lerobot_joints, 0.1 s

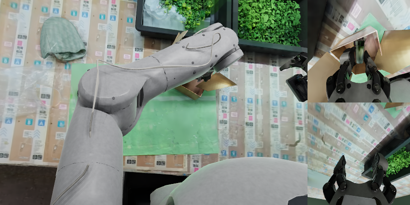R joints 38 -30 -59 -100 -82 -56 -10, 351 -331 160, -10 17 -98, 86 52 1, 84. L joints 24 -94 -4 -56 30 6 -70, 401 -65 47, 6 -7 -100, -83 -56 -1, 22. Camera 151 203 861, 18 -15 -97, -3 -99 15
{"right_j1.pos": 38.3, "right_j2.pos": -29.7, "right_j3.pos": -59.2, "right_j4.pos": -100.0, "right_j5.pos": -81.5, "right_j6.pos": -56.1, "right_j7.pos": -10.3, "right_grip.pos": 70, "left_j1.pos": 24.4, "left_j2.pos": -93.8, "left_j3.pos": -3.7, "left_j4.pos": -56.2, "left_j5.pos": 29.6, "left_j6.pos": 5.6, "left_j7.pos": -69.6, "left_grip.pos": 18}

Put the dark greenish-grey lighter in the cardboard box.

{"right_j1.pos": 38.3, "right_j2.pos": -29.7, "right_j3.pos": -59.2, "right_j4.pos": -100.0, "right_j5.pos": -81.5, "right_j6.pos": -56.1, "right_j7.pos": -10.3, "right_grip.pos": 70, "left_j1.pos": 24.6, "left_j2.pos": -93.5, "left_j3.pos": -3.5, "left_j4.pos": -57.0, "left_j5.pos": 30.1, "left_j6.pos": 6.2, "left_j7.pos": -69.4, "left_grip.pos": 29}
